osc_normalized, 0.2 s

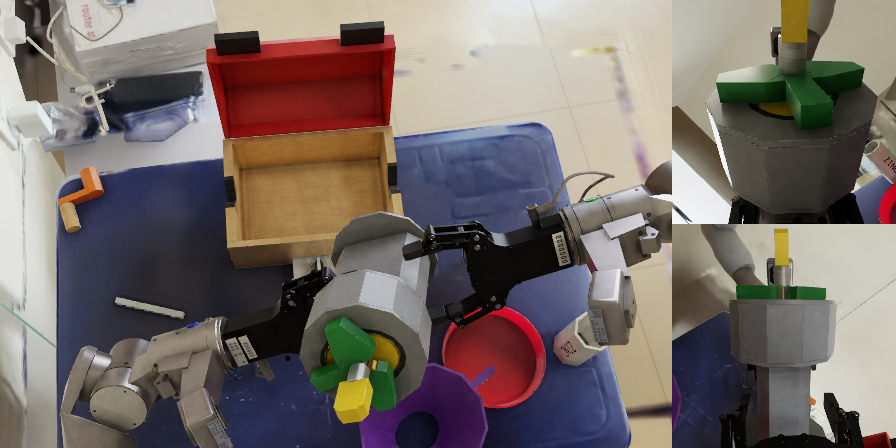R 356 -105 267, -10 96 -25, 69 25 68, 69. L 349 -37 243, 8 -96 26, -69 -24 -68, 54. Camera 153 12 988, 36 -5 -93, -14 -99 0

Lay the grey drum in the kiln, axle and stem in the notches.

[-0.003, 0.071, -0.026, 0.000, 0.000, 0.000, -0.99, 0.000, 0.000, 0.000, 0.000, 0.000, 0.000, -0.08]
